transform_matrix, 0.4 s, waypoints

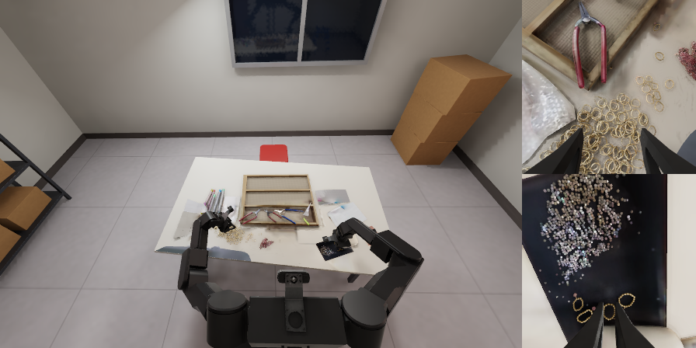R 425 -319 23, -1 3 -100, 99 13 -1, 10. L 516 282 97, 26 -55 -79, -83 -55 11, 49. Camera -122 73 1216, 68 3 -74, 1 -100 -3
right matrix: -0.131 0.991 -0.013 0.425 0.991 0.131 0.028 -0.319 0.030 -0.009 -1.000 0.023; gripper: 0.010
left matrix: 0.498 -0.826 0.263 0.516 -0.625 -0.552 -0.551 0.282 0.601 0.110 -0.792 0.097; gripper: 0.049

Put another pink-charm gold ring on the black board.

right matrix: -0.133 0.991 -0.012 0.427 0.991 0.134 0.029 -0.320 0.030 -0.008 -1.000 0.025; gripper: 0.004
left matrix: 0.497 -0.826 0.265 0.517 -0.621 -0.552 -0.557 0.282 0.606 0.112 -0.787 0.097; gripper: 0.050
